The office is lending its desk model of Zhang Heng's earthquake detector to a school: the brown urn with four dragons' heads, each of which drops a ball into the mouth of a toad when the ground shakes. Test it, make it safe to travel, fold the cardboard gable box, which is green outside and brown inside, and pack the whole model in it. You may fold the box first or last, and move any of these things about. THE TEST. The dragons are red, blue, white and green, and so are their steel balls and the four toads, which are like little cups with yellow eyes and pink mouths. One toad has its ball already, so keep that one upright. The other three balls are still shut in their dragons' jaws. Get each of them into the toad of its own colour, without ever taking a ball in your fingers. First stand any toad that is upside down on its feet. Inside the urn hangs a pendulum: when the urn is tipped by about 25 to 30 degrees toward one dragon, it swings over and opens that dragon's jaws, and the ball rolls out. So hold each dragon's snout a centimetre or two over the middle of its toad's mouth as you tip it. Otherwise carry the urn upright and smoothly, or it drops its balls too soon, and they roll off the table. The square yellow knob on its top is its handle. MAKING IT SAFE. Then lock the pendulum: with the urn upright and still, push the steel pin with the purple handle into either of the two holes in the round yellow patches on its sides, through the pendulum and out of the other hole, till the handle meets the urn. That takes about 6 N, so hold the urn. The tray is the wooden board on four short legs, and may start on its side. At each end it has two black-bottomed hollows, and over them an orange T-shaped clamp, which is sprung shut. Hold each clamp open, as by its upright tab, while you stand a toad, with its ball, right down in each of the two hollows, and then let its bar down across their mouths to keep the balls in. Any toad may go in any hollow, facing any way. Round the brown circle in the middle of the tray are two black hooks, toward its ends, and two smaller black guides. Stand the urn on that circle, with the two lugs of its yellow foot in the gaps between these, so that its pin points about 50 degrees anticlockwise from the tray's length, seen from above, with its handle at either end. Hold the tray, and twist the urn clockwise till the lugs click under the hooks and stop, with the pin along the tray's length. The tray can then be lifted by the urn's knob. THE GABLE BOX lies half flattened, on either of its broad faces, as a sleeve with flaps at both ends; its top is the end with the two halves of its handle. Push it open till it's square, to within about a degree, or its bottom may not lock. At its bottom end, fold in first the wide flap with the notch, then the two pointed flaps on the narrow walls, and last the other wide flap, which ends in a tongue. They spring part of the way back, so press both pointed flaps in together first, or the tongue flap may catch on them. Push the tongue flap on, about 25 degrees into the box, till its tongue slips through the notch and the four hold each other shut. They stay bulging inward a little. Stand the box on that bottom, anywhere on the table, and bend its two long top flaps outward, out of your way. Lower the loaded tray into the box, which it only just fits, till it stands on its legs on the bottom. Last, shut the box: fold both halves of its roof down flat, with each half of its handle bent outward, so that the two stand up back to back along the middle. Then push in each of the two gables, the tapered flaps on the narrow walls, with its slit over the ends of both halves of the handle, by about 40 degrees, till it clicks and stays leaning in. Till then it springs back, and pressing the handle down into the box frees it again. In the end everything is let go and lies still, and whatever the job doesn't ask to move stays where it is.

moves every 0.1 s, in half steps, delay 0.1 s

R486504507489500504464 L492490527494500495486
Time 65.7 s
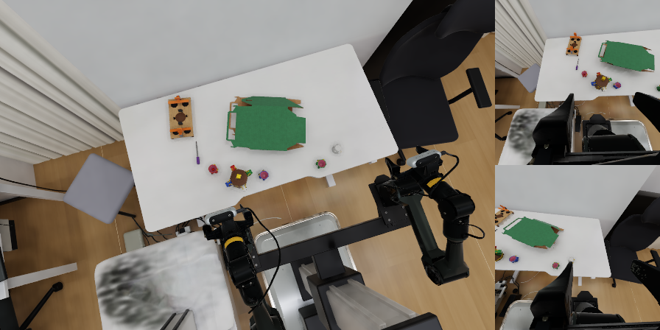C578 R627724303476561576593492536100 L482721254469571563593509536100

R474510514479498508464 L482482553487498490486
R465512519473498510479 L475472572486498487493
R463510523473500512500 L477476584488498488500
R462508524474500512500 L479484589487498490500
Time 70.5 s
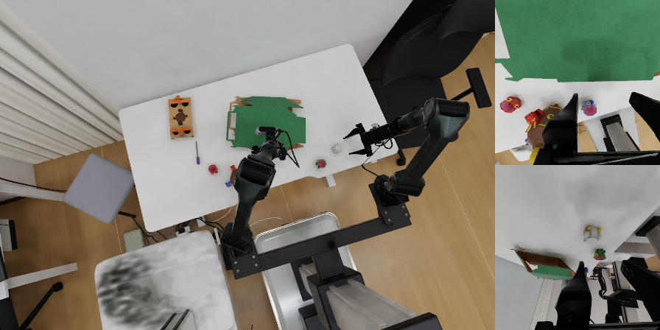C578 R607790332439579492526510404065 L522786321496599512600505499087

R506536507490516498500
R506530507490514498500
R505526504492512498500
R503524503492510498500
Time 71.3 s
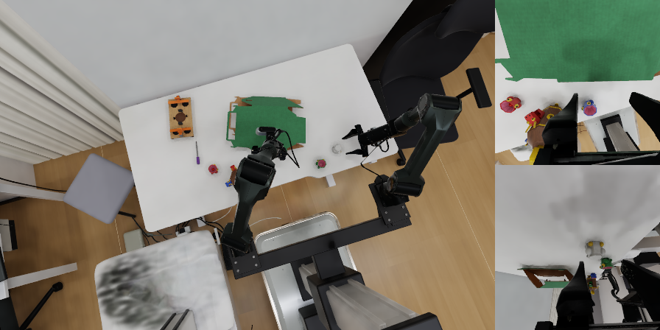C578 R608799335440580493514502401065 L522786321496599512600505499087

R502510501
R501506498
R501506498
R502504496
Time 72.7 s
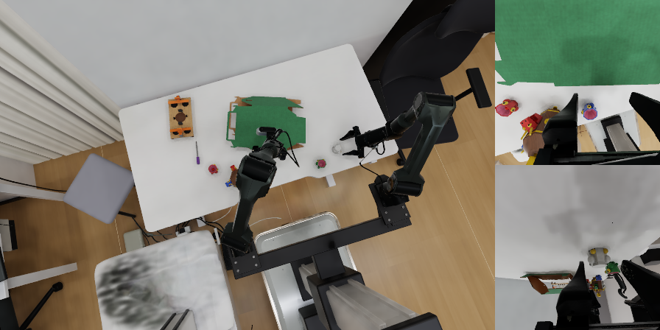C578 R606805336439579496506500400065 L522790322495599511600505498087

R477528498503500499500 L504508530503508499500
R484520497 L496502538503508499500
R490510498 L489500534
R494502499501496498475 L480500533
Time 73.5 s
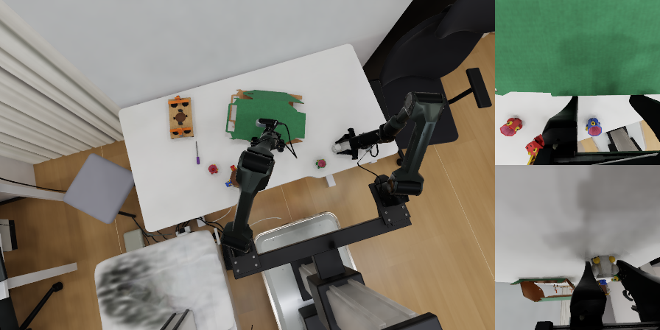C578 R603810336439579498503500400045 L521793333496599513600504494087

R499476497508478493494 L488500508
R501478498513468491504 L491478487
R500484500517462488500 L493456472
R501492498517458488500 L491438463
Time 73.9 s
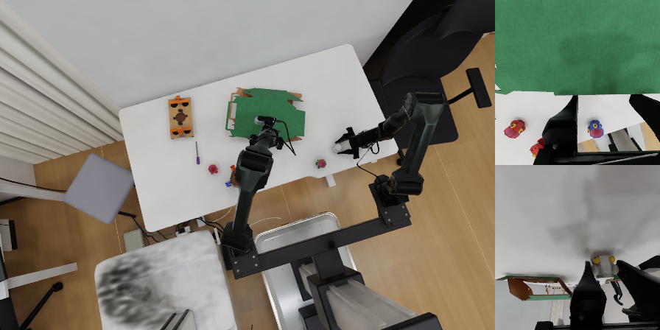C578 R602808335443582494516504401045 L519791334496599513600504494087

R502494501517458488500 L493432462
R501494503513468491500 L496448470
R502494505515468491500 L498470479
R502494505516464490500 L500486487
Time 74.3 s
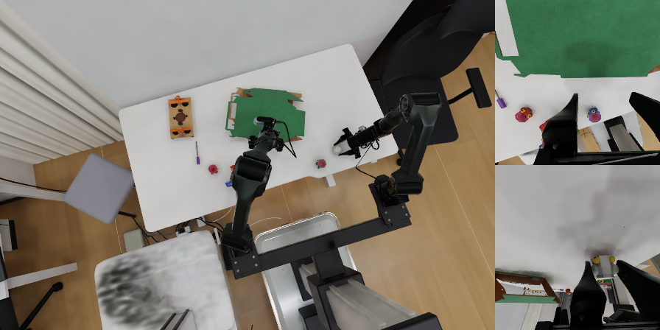C578 R602808332450586488536508407045 L519783330496599513600505494087

R502494505519456487500 L499492488
R502494505519454487500 L499492488
R502494505521454488500 L499494493
R503494508521454488500 L500496496
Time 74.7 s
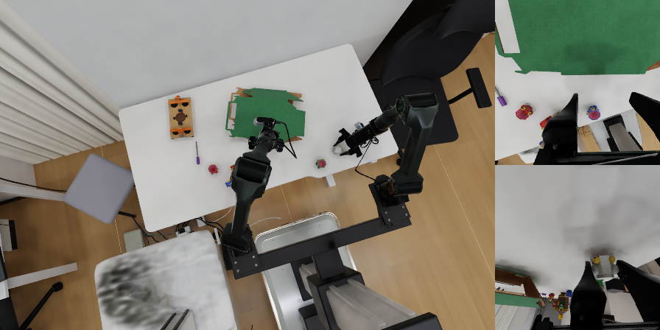C578 R602808331459590485556512418045 L518782329496599513600504495087

R503494508521452488500 L501498498
R503494508518452489500
R503494508518452489500
R502492510520454490500
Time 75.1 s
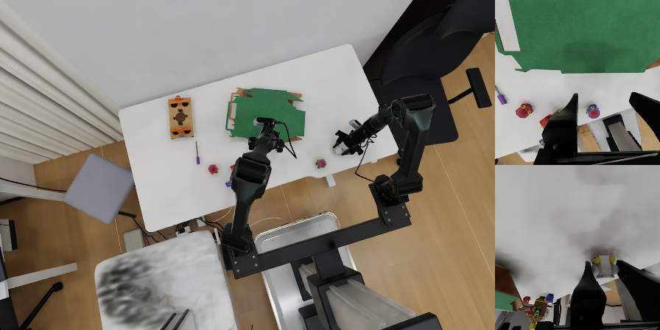C578 R603809330469593483576514437045 L518781329496599512600504495087

R502492510520454490500
R503492508520454490500
R502494505518452489500
R505494504518452489500
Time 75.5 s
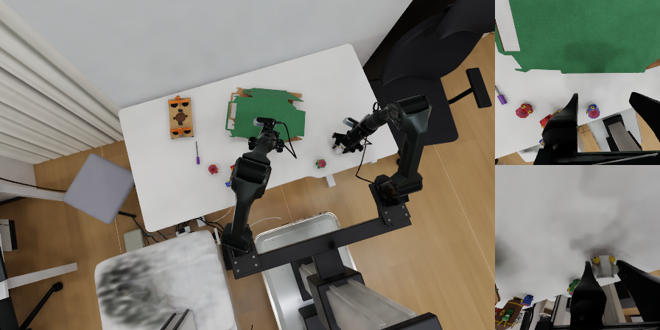C578 R603809330478596486590515459045 L518781329496599512600504495087

R505494504518452489500
R505494503518454489500
R505494503518452490500
R507494503518452490500
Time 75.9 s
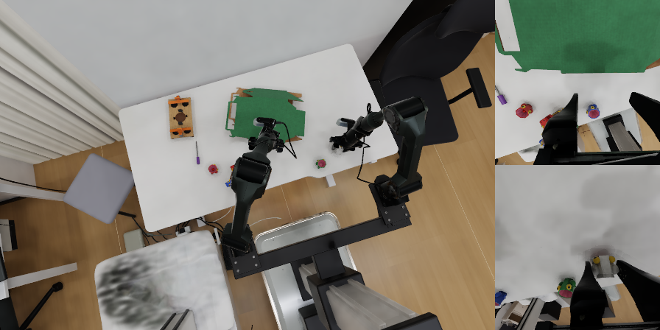C578 R604809329486598489598512485045 L518781329496599512600504495087

R507494503519452491500
R506496505519452491500
R506496505519452493500
R506496505519452493500
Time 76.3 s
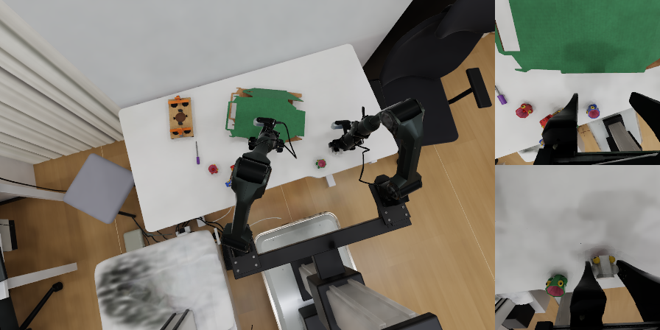C578 R605809328492600494599508512045 L518781329496599512600504495087

R506496507519450493500
R506494507518450495500
R505494509520450496500
R505494509519450498500
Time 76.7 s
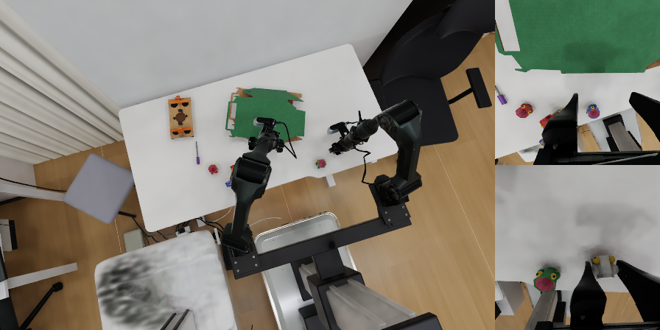C578 R606809328496600500592504539045 L518781329496599512600504495087

R503494508518452499500
R501494507516454503500
R499494506517454506500
R499494506517454506500
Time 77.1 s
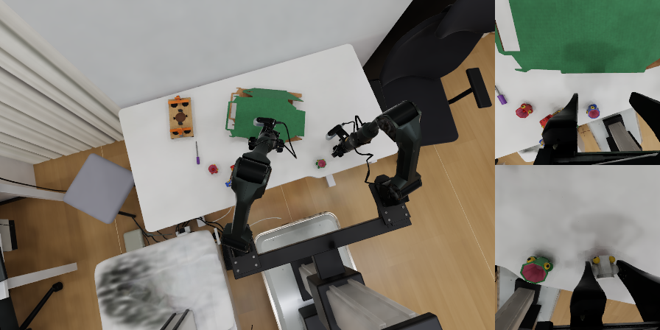C578 R608809329496600507577499563045 L519781329496599512600504495087

R499494506516454509500
R500494504515454511500
R500496500513454515500
R499496497514456517500
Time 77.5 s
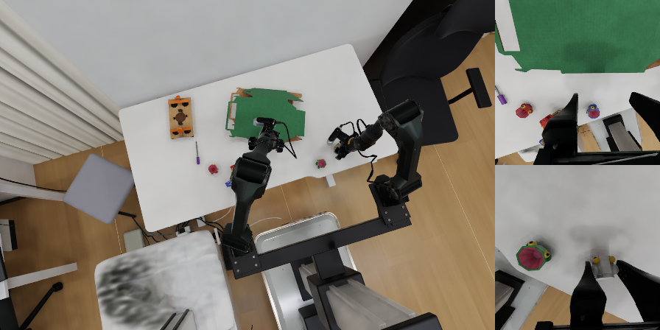C578 R608809330488598513559496580045 L519781329496599512600504495087

R499496497513460524500
R497496497513462530500
R495494496512466536500
R492492494510470540500
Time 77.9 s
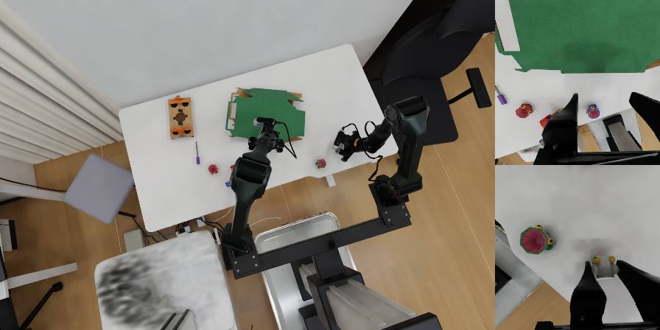C578 R609810331472595516541497591045 L519781329496599512600504495087

R490492493510478544500
R490490493509484548500
R489488495510490551500
R489488499511492552500
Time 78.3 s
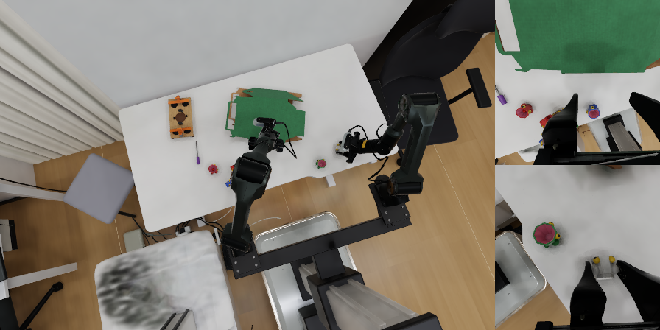C578 R608810330449585515532502595045 L519781329496599512600504495087

R489490504512496545500
R491494505513498539500
R492502503509498524500
R494510504507498514500
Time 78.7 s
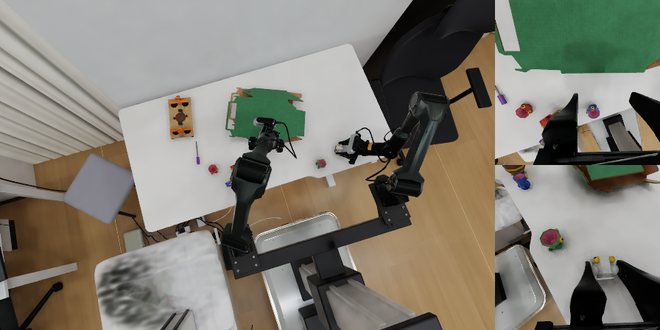C578 R607811330431570517529505596045 L519781329496599512600504495087

R497508503504498506500
R500506500
R503506499
R503506499
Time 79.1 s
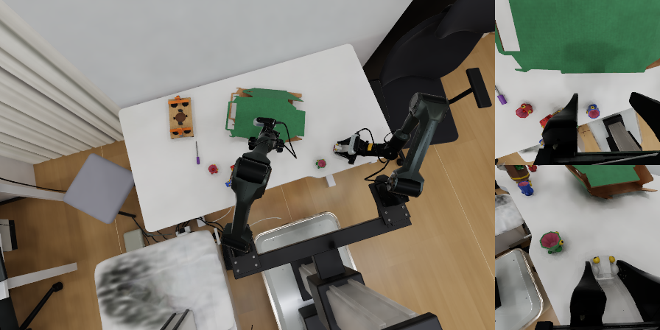C578 R605811331427566518528505596045 L519781329496599512600504495087

R503506499500500500519
R503506499500500500519
R503504499500500500511
hold
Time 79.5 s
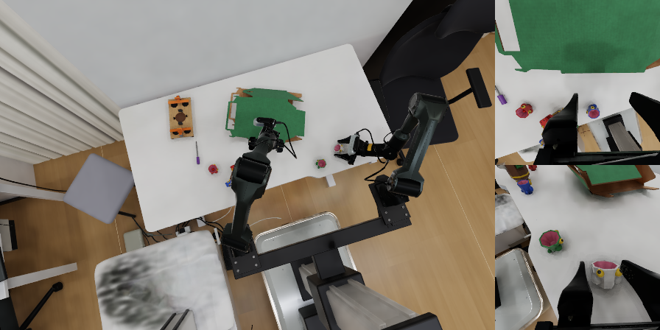C578 R605812331427566518528505596063 L519781329496599512600504495087

hold
hold
hold
hold
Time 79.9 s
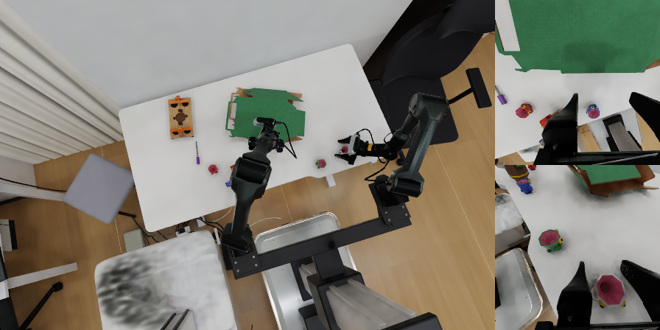C578 R606812331427566518528505596064 L519781329496599512600504495087

R505494498
R509490495
R511486494
R511484494
R510482492
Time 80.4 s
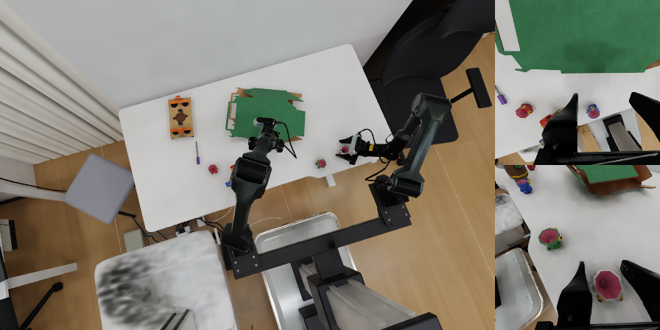C578 R608812331427566519529505596064 L519781329496599512600504495087

R510482493
R505484494
R500488496
R498492495
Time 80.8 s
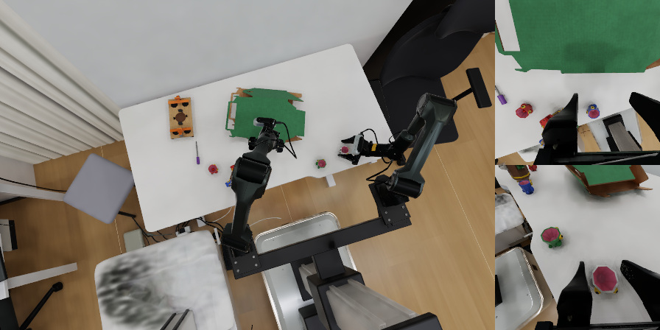C578 R609810330427566519528504596064 L519781329496599512600504495087

R497492497
R499492497
R499492497
R499494497
R499496497
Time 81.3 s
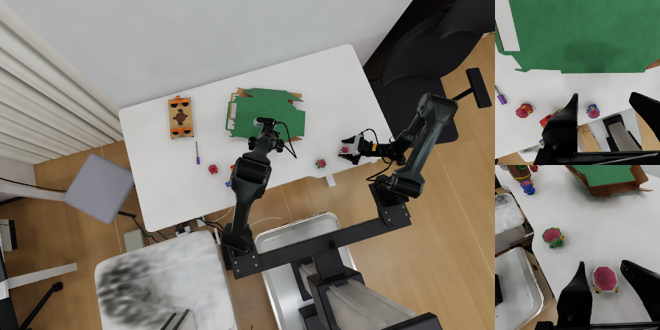C578 R609809330427566518528504596064 L519781329496599512600504495087

hold
hold
hold
hold
R496480500502498496482 L473492510503496499500
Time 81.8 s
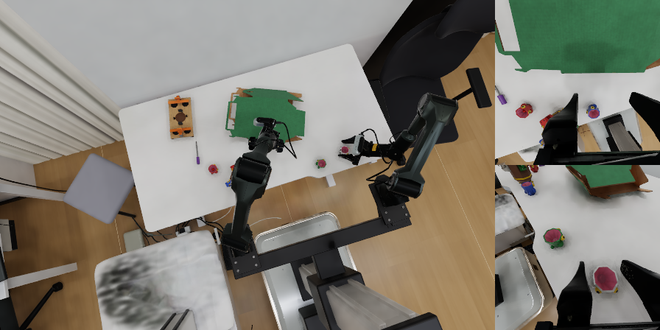C578 R609809330427566518528504596064 L519781329496599512600504495087

R490462498501494494482 L446482521504490495500
R485448495501492494491 L425476529507486494500
R487466494500494496500 L442484520504490495500
R478482490499488493500 L442484520506490496500
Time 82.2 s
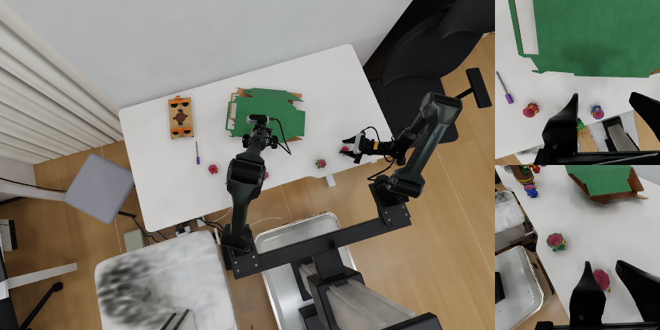C578 R608803330429568518526502597046 L511778332498599514600503500087

R471492487500480487500 L439480523508490497500
R463494485501476483500 L425476529511488496500
R474498490501484489500 L443484522508492497500
R476498491501486487500 L444482525510492498500
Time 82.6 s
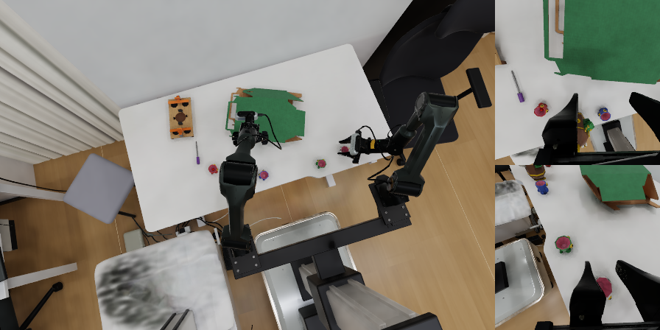C578 R604800328431572510514500599046 L501775334498599517600501506087

R471496491502484486500 L437478531512492497500
R463494490504478482500 L425472538517490497500
R473496492503486488500 L443478533514492498500
R471496491503486488500 L442480535513492500500
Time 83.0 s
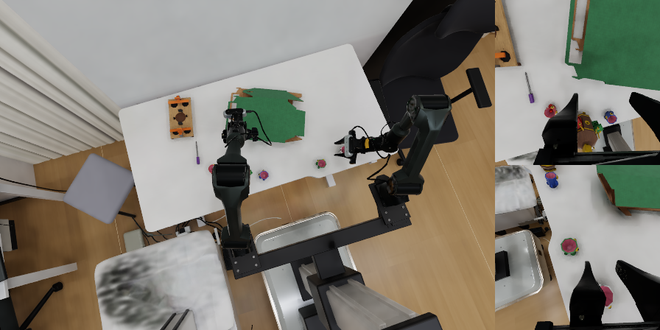C578 R600799326436577504503497600046 L491773337499598521599499511087

R465494490506484487500 L435480536513492500500
R455492488508480484500 L419478542515490500500
R468496492505488489500 L439486531513492500500
R466496493505488489500 L438492533513492501500
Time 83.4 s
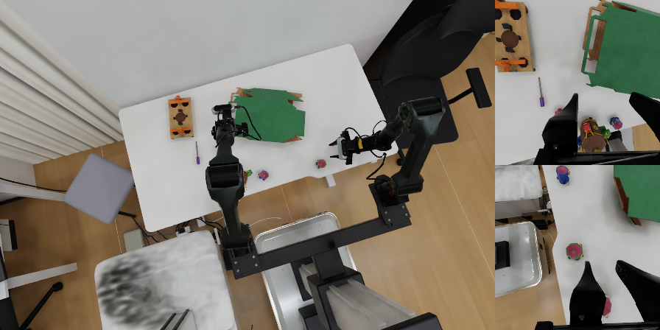C578 R595798324442581500491494599046 L481770341498596526599498515087

R458492492509486486500 L433500535513492501500
R446490488511480485500 L418504539513492501500
R460492497509488491500 L436508528508494502500
R452490495510490492500 L437516526507494503500
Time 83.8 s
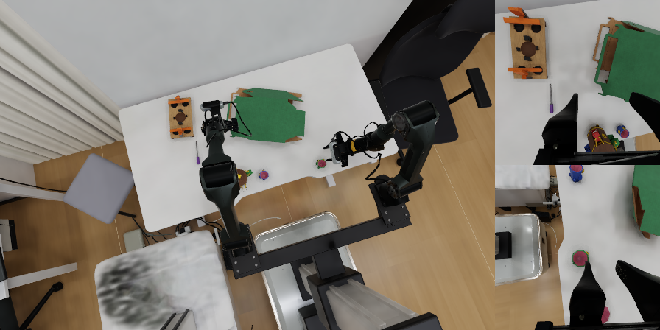C578 R589797321449586496479492598046 L471768345497595532598497519087

R436486495514488489500 L433522531507494503500
R420482492517484488500 L420526536508494502500
R415480489516488490500 L413532535510494502500
R414480487513494491500 L413536535509494504500
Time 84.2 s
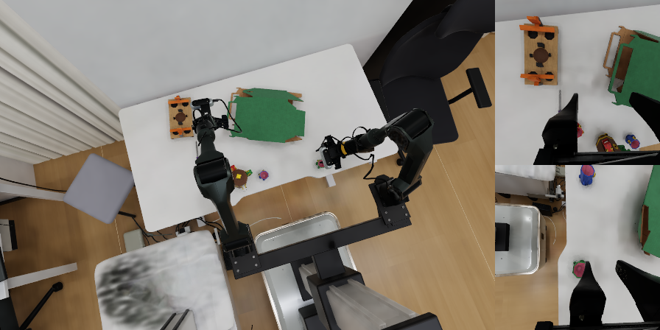C578 R581795318455589498469487594046 L461771350495594535598497521087

R410478485512496492500 L416540534509496504500
R434484491509500495500 L441530523505496503500
R434482491508504497500 L441532523505498503500
R427482486508506497500 L433536526506496505500
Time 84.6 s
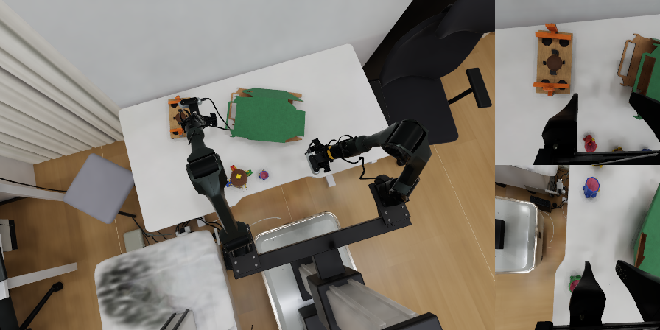C578 R570792315460592501463483591046 L449776354494592538597497523087

R412476481507508499500 L425544529508498506500
R431480488504508500500 L441534519506498505500
R432480486504512502500 L438534520506498505500
R424480483502514501500 L434536524508498506500
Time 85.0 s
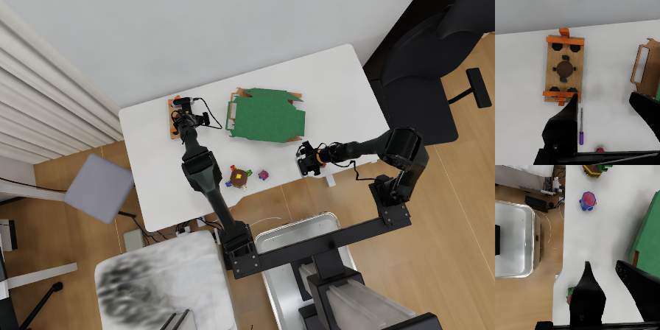C578 R559790313462593506465480591046 L440781357492591541597498524087

R412478477502516501500 L424544531510498507500
R431486482500514500500 L441536519508498506500
R437490480498516499500 L437536517508498506500
R429490476496520498500 L433536522511498509500
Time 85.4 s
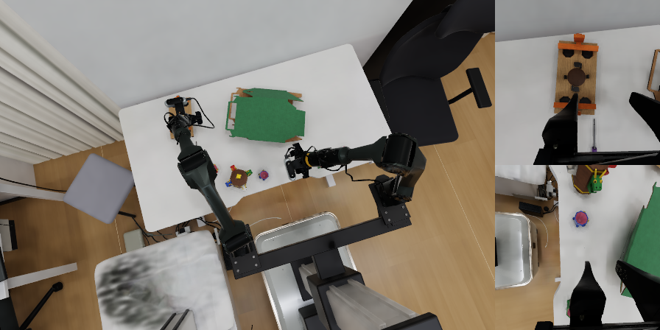C578 R548786310462592510471478593046 L431787361490589544597500523087

R417486470496522500500 L423542528513498510500
R437490475496518500500 L439534518509498509500
R438492476493522501500 L462522507505498504500
R431492473491526500500 L479510502
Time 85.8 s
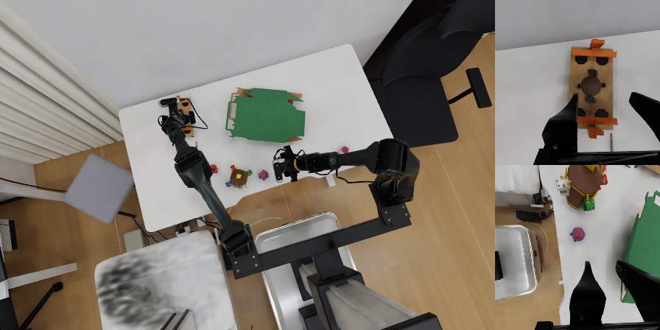C578 R537784307464592513479478595046 L423792364487586548597502523087

R416488468488528501500 L488506503
R438490472490520502500 L491506500
R440490472489522504500 L494508499
R432490471488526503500 L494510499
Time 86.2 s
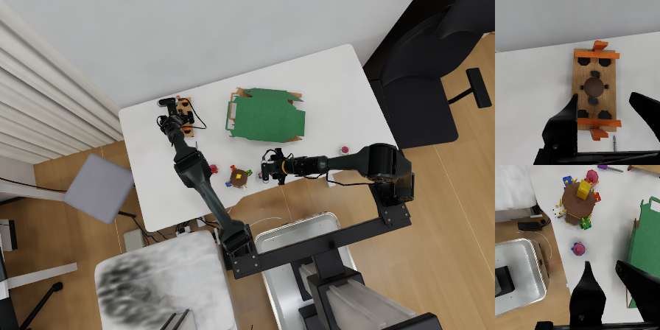C578 R526782303465593514492482598046 L422792364486586549597503523087

R423488467485530504500 L494508499
R416484461482532505500 L494504499
R421486461480530504500 L494500499
R428488465480526504500 L495498502
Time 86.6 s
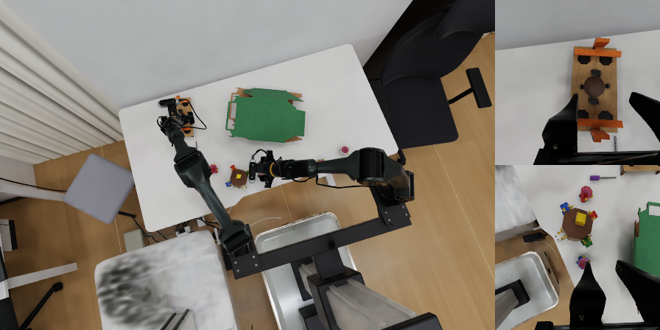C578 R514780299465593514508488599046 L421793364486586549597502523087

R452494471486518502500
R459496474486516502500
R463498474488514503500
R463496474488512503500
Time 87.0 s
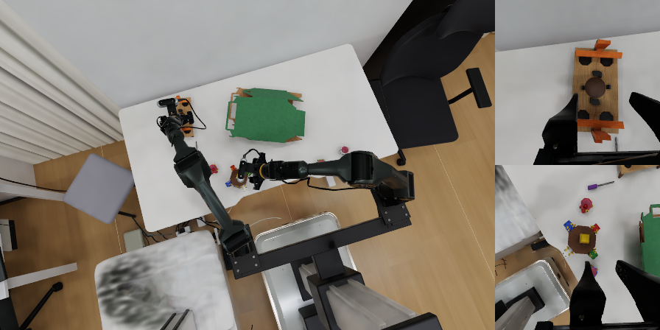C578 R506778296466593512519495598046 L421793364486586549597503524087

R465496475489510504500
R469496477490508502500
R473496477492508503500
R475498478492508503500
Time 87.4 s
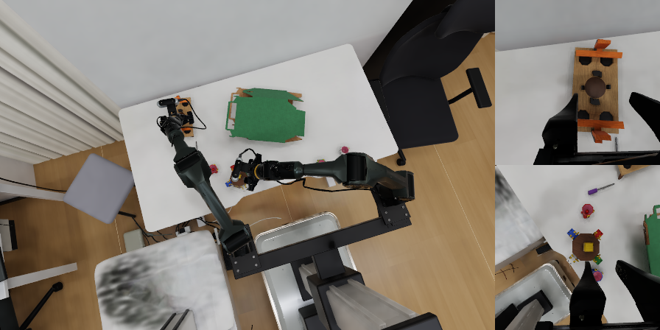C578 R502778294465593510524499597046 L421793364486586549597503524087

R475498478492506503500
R475498478492506503500
R481498480492504503500
R486498483495502502500
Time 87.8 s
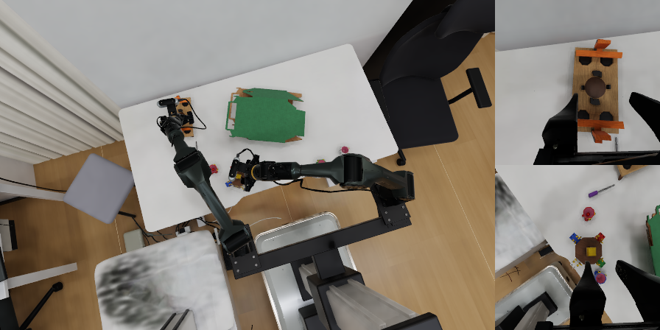C578 R499777293465593509528501596046 L421793364486586549597503524087

R490500484
R490500484
R490500484
R491500485
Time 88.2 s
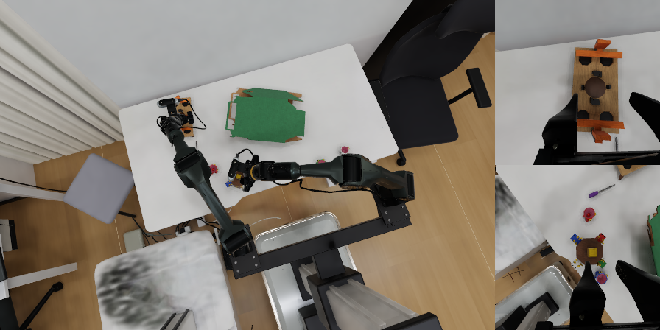C578 R498777293465593508528502596046 L421793364486586549597503524087

R493500486
R495500491
R497500497
hold
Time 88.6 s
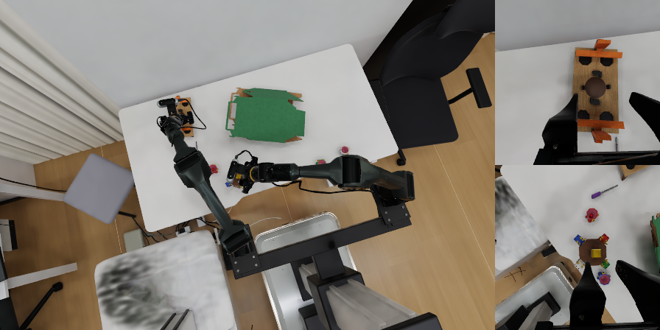C578 R497777291464593507528503596046 L421793364486586549597503524087

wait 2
R488526503
R478548505
R477556507
R481552509
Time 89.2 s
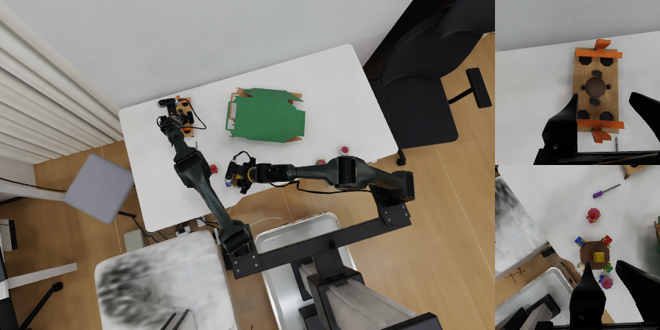C578 R495782291465593507528503596046 L421793364486586549597503524087

R480540510
R482522510
R490508508
R494500508
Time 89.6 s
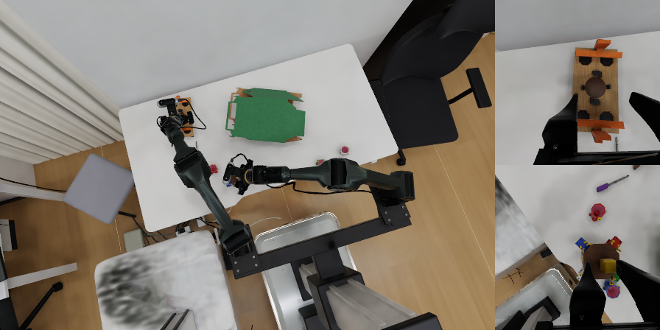C578 R493789291466594507528503596046 L421793364486586549597503524087

R494496508501498503460
R495496506501498503460
R495496506501498503470
R496498505501498503482
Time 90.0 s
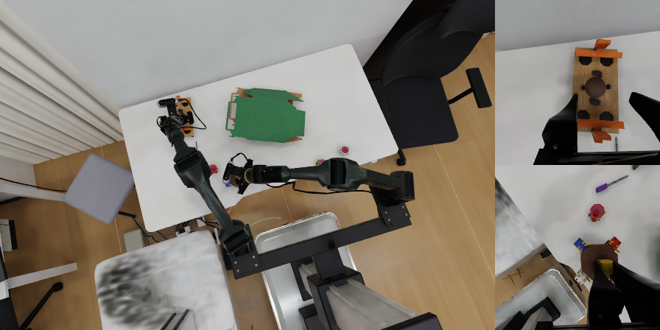C578 R493789291465594507529504596019 L421793364486586549597503524087

R496498505502498501482
R497498503502498501482
R497498501
hold
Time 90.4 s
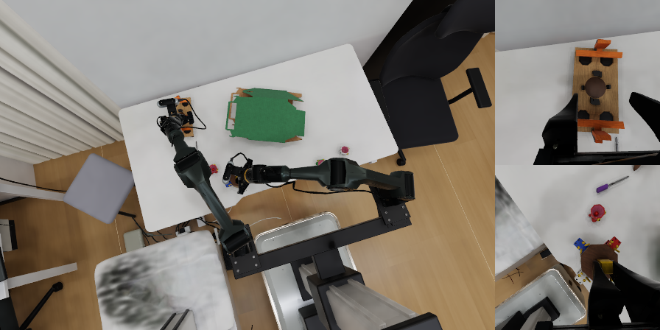C578 R493789291465594507528503596019 L421793364486586549597503524087

R497472501
R497448501
R499452502
R497456503
R490456502499502506490
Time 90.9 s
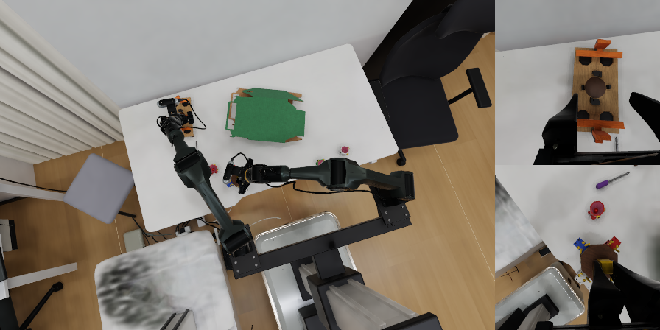C578 R494789292468595507527502596019 L421793364486586549597503524087

R488456501501502507490
R488456501501502507490
R488460501499502506490
R490470502499502506490
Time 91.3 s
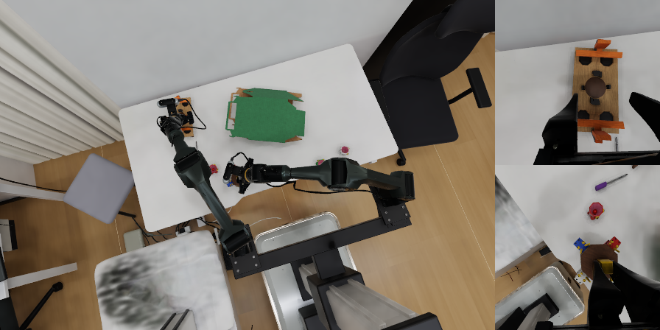C578 R494786292468594507528502596019 L421793364486586549597503524087

R493484501
R498496499
hold
hold
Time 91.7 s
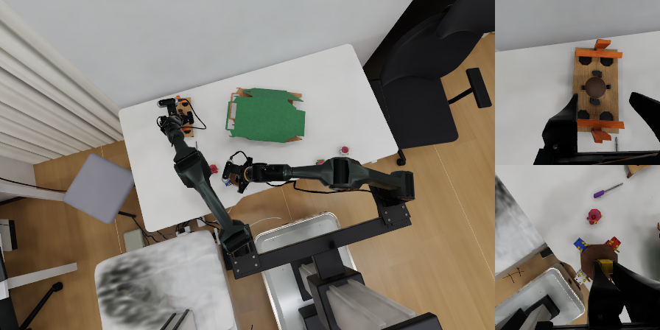C578 R493783292466594507528503596019 L421793364485586549597503524087

hold
hold
hold
hold
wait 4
